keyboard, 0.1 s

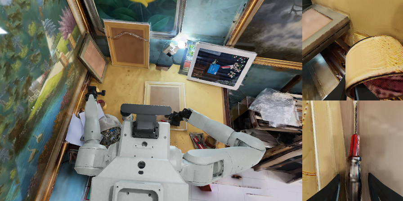R 160 1288 528, -50 86 9, 17 0 98, 41. L -481 1239 807, -24 55 80, -16 79 -59, 9. Camera 1325, 1 87 49, 100 -1 0

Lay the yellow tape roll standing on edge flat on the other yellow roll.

L> r1 x9
